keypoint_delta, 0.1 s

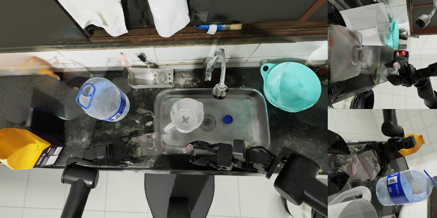R 41 687 -30, -93 36 12, 23 28 93, 32. L -120 746 -4, 97 21 15, 15 -1 -99, 80. Camera 944, -8 98 20, 100 8 0

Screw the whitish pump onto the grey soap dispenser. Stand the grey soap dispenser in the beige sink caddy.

R439499505497472502475449445 L511501492493501526513499447
